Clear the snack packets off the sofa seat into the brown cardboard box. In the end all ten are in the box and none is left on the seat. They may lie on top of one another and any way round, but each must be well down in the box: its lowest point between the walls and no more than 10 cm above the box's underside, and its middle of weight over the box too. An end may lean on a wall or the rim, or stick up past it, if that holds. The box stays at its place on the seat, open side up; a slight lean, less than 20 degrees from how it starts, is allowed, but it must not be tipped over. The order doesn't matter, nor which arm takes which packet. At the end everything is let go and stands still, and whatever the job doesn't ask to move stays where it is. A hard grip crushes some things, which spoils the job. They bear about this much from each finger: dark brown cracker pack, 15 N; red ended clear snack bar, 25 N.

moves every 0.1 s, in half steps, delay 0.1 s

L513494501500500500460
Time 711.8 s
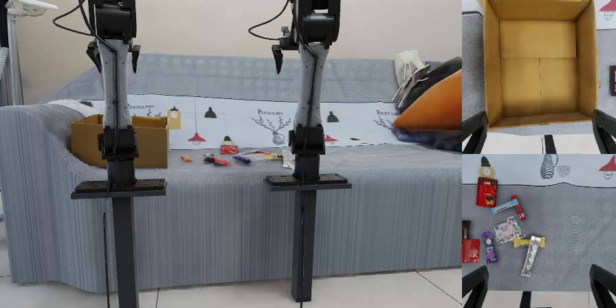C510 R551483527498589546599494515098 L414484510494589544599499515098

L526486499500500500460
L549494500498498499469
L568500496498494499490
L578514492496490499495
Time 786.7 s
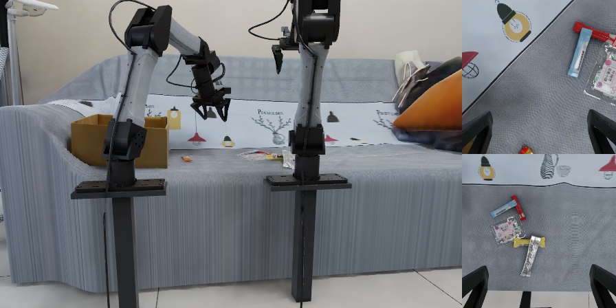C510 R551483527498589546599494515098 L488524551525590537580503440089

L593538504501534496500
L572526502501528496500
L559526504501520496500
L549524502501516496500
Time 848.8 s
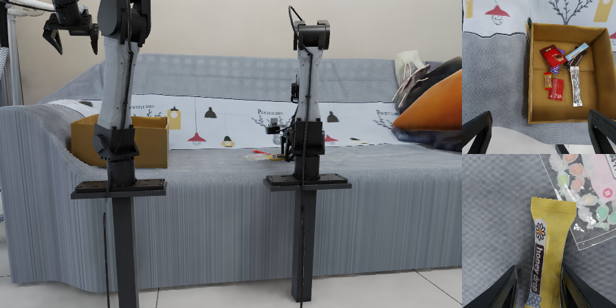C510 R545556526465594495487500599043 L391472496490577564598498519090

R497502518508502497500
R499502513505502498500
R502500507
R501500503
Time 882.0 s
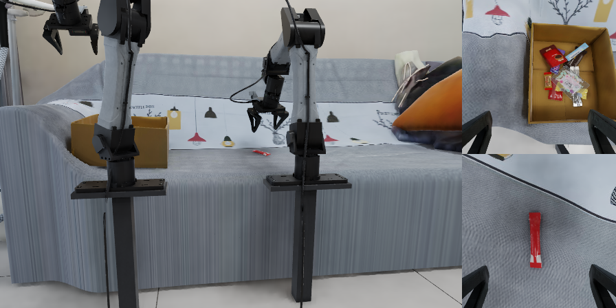C510 R531534556488593534585493552097 L391472496490577564598498519090

R500538500489498502500
R499536497489500502500
R499536497489500502500
R499536497489500502500
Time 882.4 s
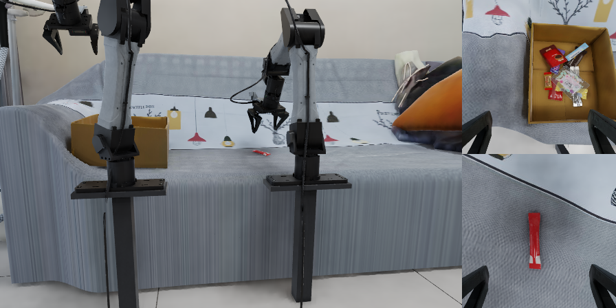C510 R531535557487593533585493552097 L391472496490577564598498519090

R501530498490500503500
R501518498
R500504500
hold
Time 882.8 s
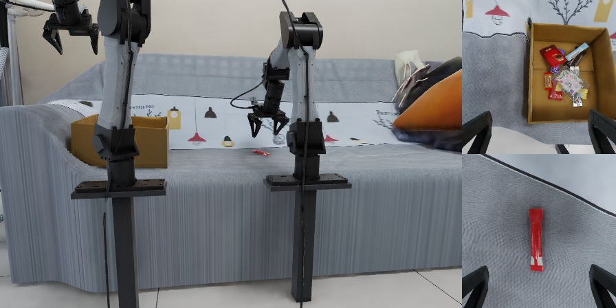C510 R531539556487595529585496552097 L391472496490577564598498519090

hold
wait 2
R493514508500500500495
R485530518500500500495
R482546519500500500491
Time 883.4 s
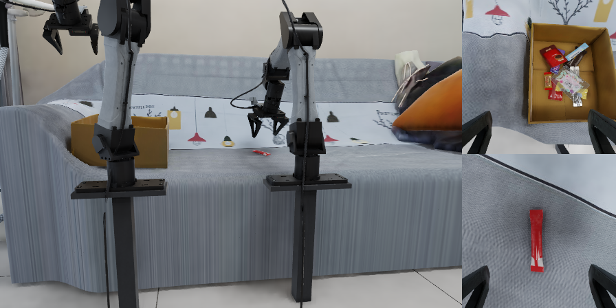C510 R531540557486595529585496552095 L391472496490577564598498519090

R485554516500502500491
R486550509502502501491
R489544506502502501491
R489536506502502501491
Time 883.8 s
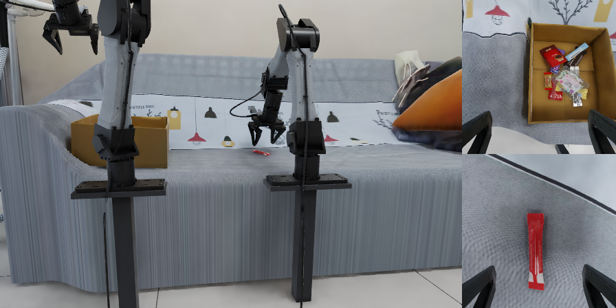C510 R530548558486595528585497553082 L391472496490577564598498519090

R491522505502502501491
R490520503502502501491
R491520501502502501491
R492522499500502500491
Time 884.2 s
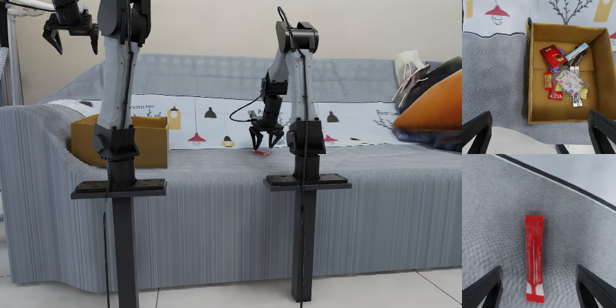C510 R530552559486595529585496553069 L391472496490577564598498519090

R492524499500502500491
R491522501500502500491
R492522499500502500491
R492518499500502500491
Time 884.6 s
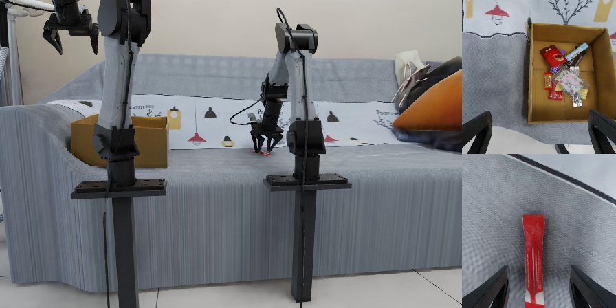C510 R530555559486595529585496553056 L391472496490577564598498519090

R492512499500502500491
R492506499498502499491
R493504497498502499491
R493504497498502499495
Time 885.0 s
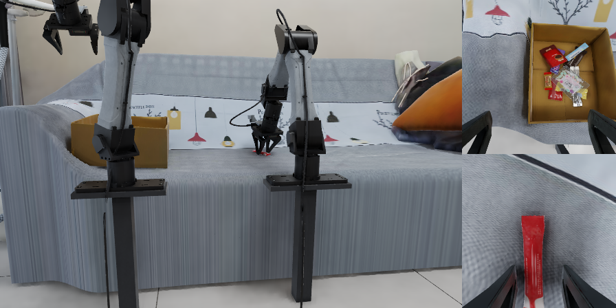C510 R530556559486594530585496553043 L391472496490577564598498519090

R493504497
R493504497
R496504499
hold
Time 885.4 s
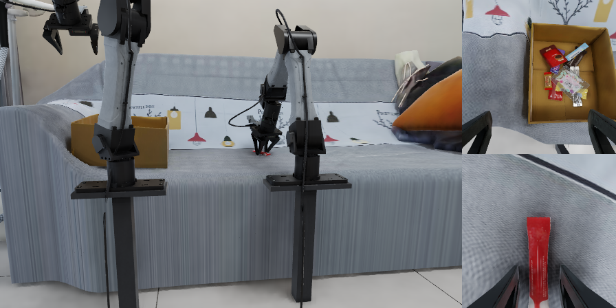C510 R529556559486595529585496553040 L391472496490577564598498519090

hold
hold
hold
R503502499500500500495
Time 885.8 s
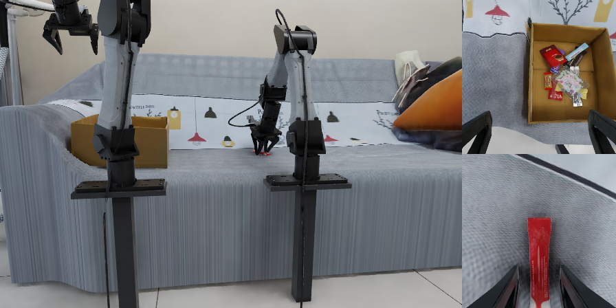C510 R529556559486595529585497552040 L391472496490577564598498519090

R503502499500500500495
R501502498500500500491
R501502498500500500491
R501502498500500500491
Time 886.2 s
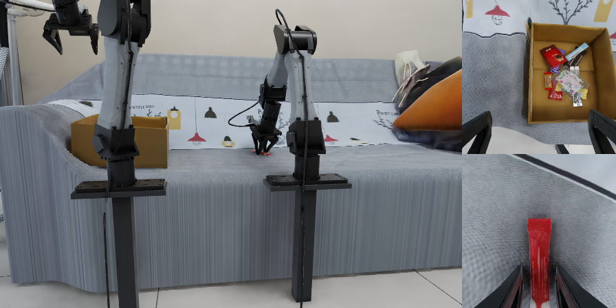C510 R529556559486595529585497552031 L391472496490577564598498519090

R503502499498500499491
R503502497498500499491
R503502497498500499491
R503502497498500499491
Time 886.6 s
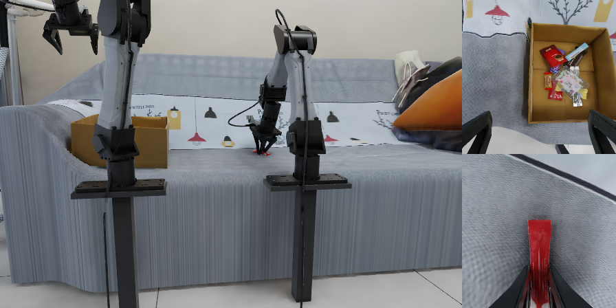C510 R529556559485594530585497552018 L391472496490577564598498519090

R503502497498500499492
R503502497499500497494
R503502497499500497494
R503502497499500497495
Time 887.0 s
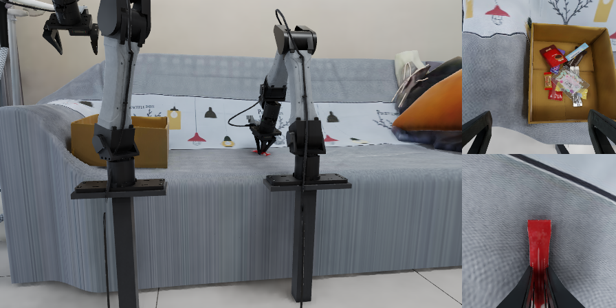C510 R528556559485594530585497552013 L391472496490577564598498519090

R503502497499500497495
R503502497499500497506
R503502497
R503502497
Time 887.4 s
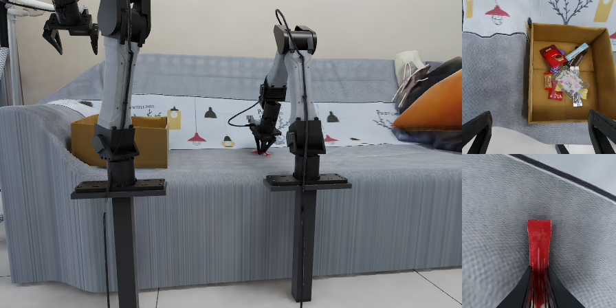C510 R528556559485594530585497552013 L391472496490577564598498519090

R500486496
R498470495
R483446489
R469420486
R443390480
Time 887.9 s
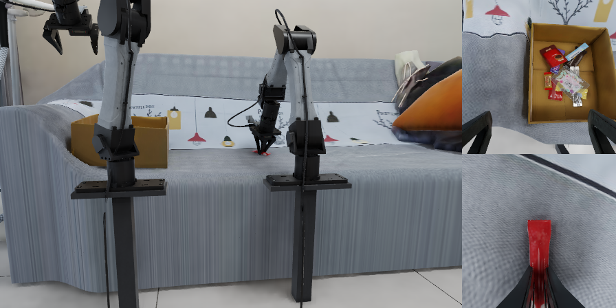C510 R528556558488595527585496552013 L391472496490577564598498519090

R424364481506502507500
R408350477510502508500
R402354470510502508500
R398368460507496509500
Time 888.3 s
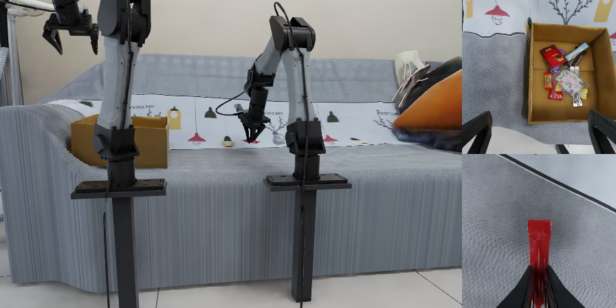C510 R516543555488595527583495555013 L391472496490577564598498519090

R398376454505490510500
R407390457506490511500
R418398462506490511500
R426404465508490512500
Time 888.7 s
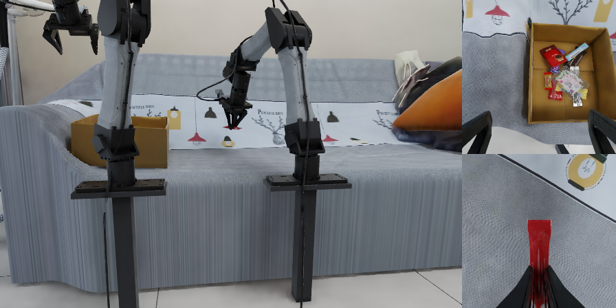C510 R499531549484595527579495562013 L391472496490577564598498519090

R451418477509494510500
R449422478509492510500
R441422475508490512500
R425416473510486513500
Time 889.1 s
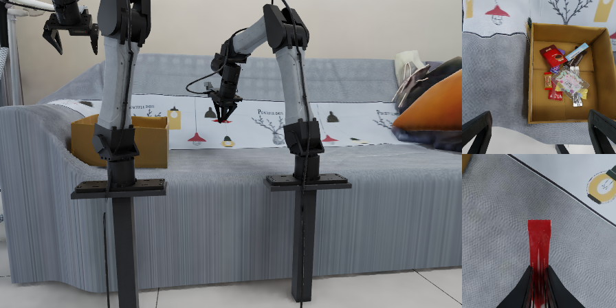C510 R490525545482595527575495566013 L391472496490577564598498519090

R438430478508490512500
R440442479505490510500
R438450478503490510500
R420448475503486510500
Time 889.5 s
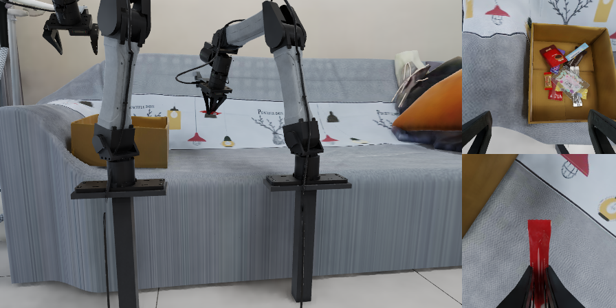C510 R480517542477593529570495571013 L391472496490577564598498519090

R436458477503488510500
R436460477503488508500
R436464477502488507500
R417458476503484510500
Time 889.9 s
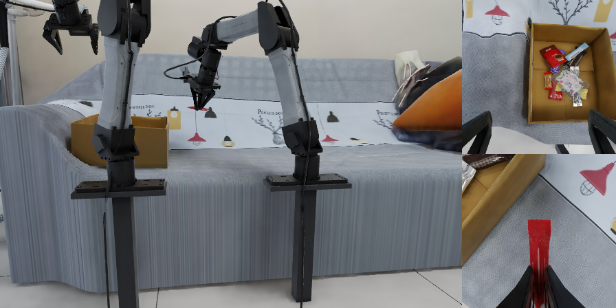C510 R470513539474592528564494577013 L391472496490577564598498519090

R434464476503486510500
R437468475503488510500
R432470476503486510500
R413468475505484510500
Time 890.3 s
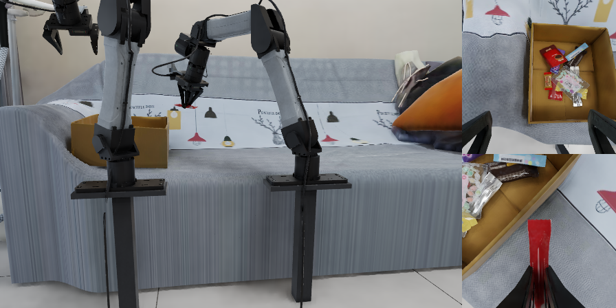C510 R459511536471592528557494582013 L391472496490577564598498519090

R431472479503486510500
R435482479501486509500
R433486480501486509500
R416490480503482510500
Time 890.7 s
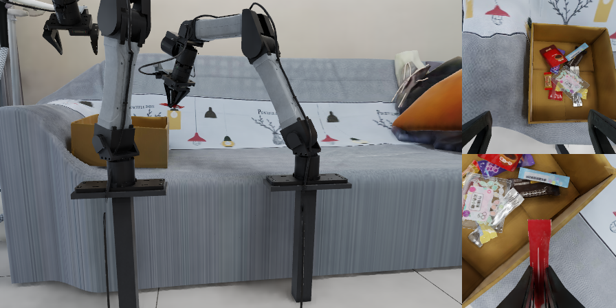C510 R448511533467591527551493586013 L391472496490577564598498519090

R431488478503484510500
R434498476503484510500
R436504483503484510500
R417510487504480512500
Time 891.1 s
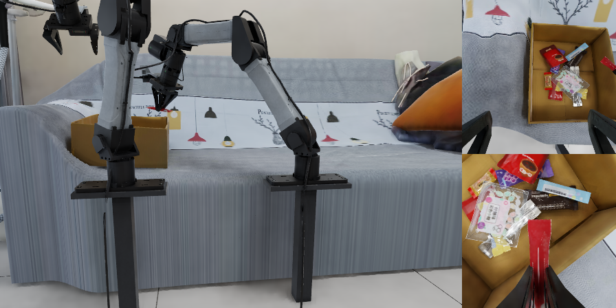C510 R438515530465591525546493589013 L391472496490577564598498519090

R429504489506482513500
R433514491506482513500
R432516497507482516500
R426526501508480518500
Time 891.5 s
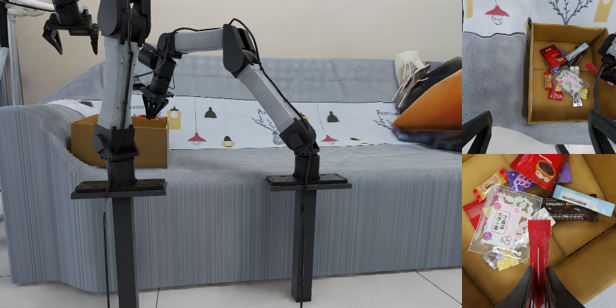C510 R430521528465591523540493591013 L391472496490577564598498519090

R433524502506482517500
R442520501506484517500
R450514502504486517500
R454516501504486517500
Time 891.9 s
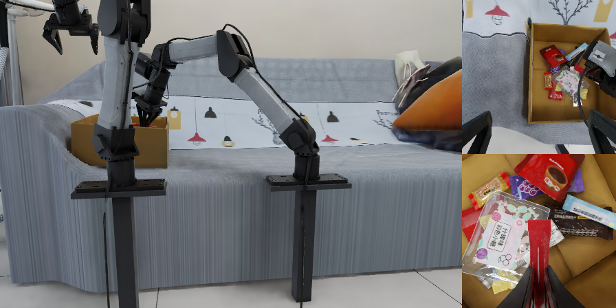C510 R425529529463590523536491593013 L391472496490577564598498519090

R458518498502488516500
R461516495501488513500
R461506495500488515500
R461500495500488515500
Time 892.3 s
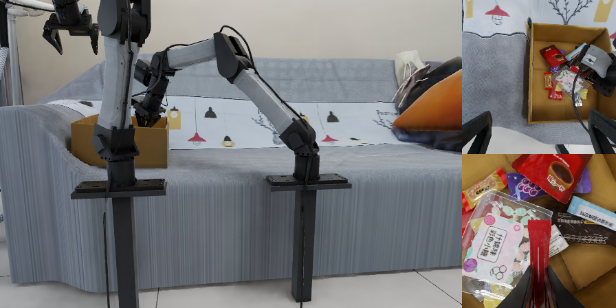C510 R423534530462590524535490593013 L391472496490577564598498519090

R464500494500488515500
R464502494500488515500
R466506493499488513500
R466500493499490513500
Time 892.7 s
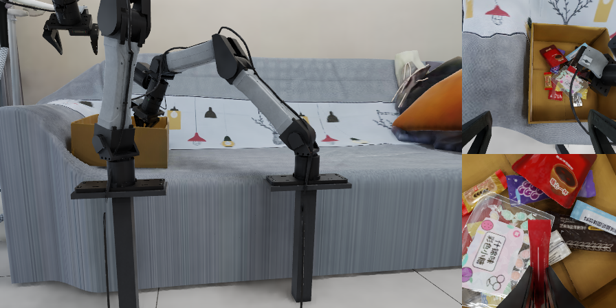C510 R422536530461589524534490594013 L391472496490577564598498519090

R469494492499490513500
R471486493499490513500
R471482491499490513500
R471482491499490513500
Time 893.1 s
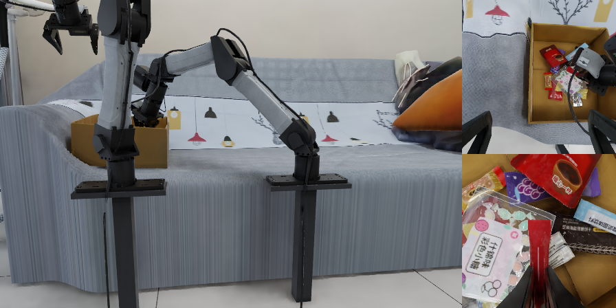C510 R421538531461589523533490594013 L391472496490577564598498519090

R471482491499490513500
R472482494501492513500
R478484496500494511500
R487486501502498507500
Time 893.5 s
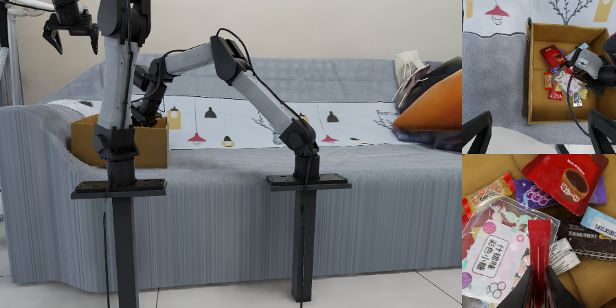C510 R419537529458588521531492595013 L391472496490577564598498519090

R495490502
R499492504
R499494502
R499496502
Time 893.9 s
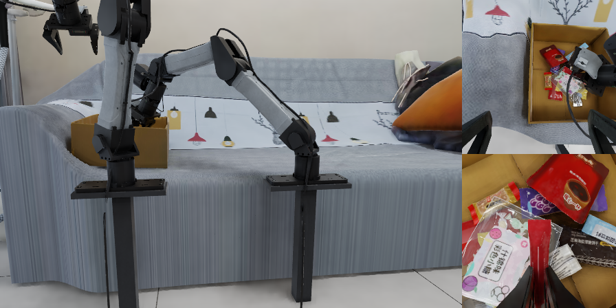C510 R418536529455587521530492595013 L391472496490577564598498519090

R501496503
hold
hold
hold
R502500501500500500524
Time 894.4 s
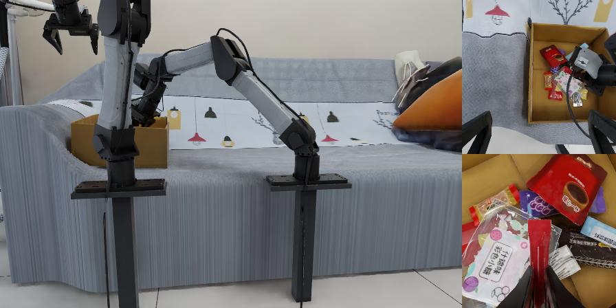C510 R417536529455587521530492595013 L391472496490577564598498519090

R502500501500500500524
R502500501500500500515
hold
hold
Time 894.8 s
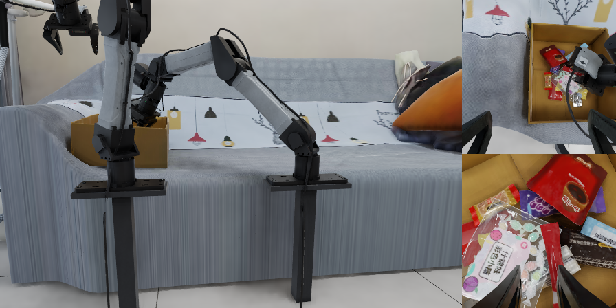C510 R417536529455587521530492595036 L391472496490577564598498519090

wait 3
R508488497
R516474493
R527450487
R535424482
R549388474
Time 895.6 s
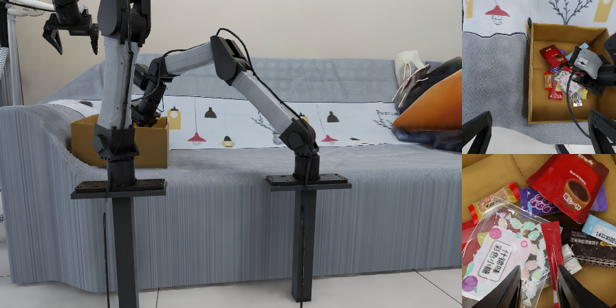C510 R418536529456587521530492595036 L391472496490577564598498519090

R560362468
R573354462
R579358456
R564398467
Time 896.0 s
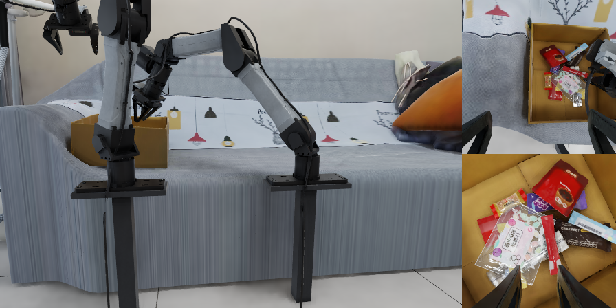C510 R424520526454586522530492595036 L391472496490577564598498519090

R548436476
R532468485
R526482489496500494500
R523480490
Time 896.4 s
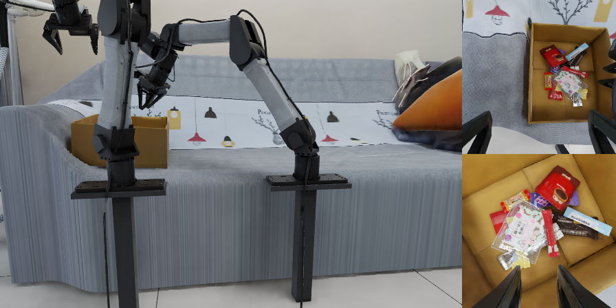C510 R428512523454586522530492595036 L391472496490577564598498519090

R521478491
R516478493
R510476495
R505476498
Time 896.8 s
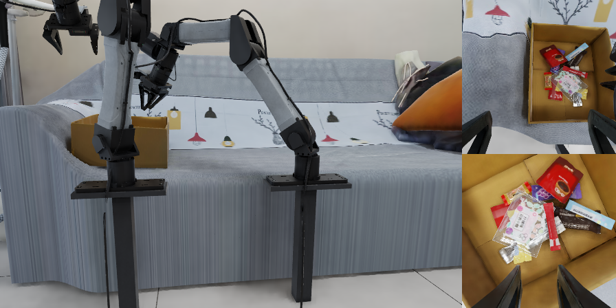C510 R430512522457588520530493595036 L391472496490577564598498519090

R503480499
R500490500
hold
R498506499
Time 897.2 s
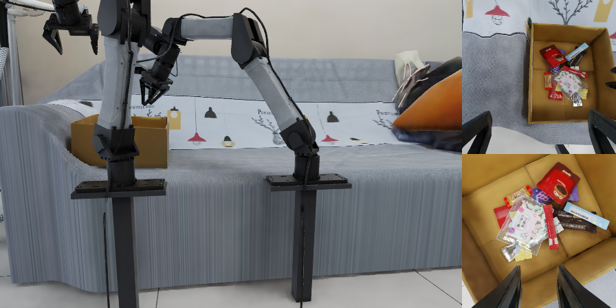C510 R430509522455587521530492595036 L391472496490577564598498519090

R497506501
R497506501
R497506501
R497506501
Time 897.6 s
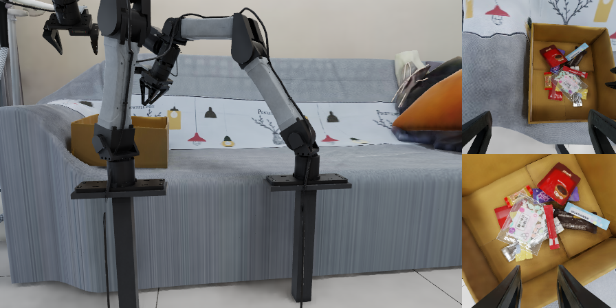C510 R430509522455587521529492595036 L391472496490577564598498519090

R497506501
R497506501
R497506501
R497506501
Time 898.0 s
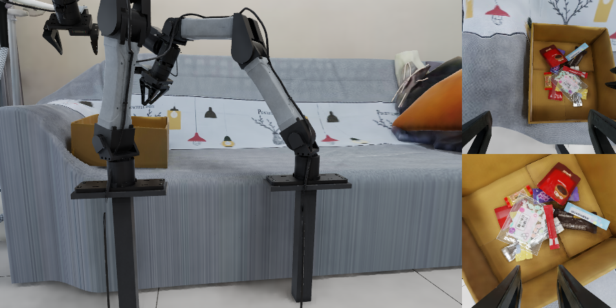C510 R430509522455587521529492595036 L391472496490577564598498519090

R497506501
R499506502
R499506502
R497506501
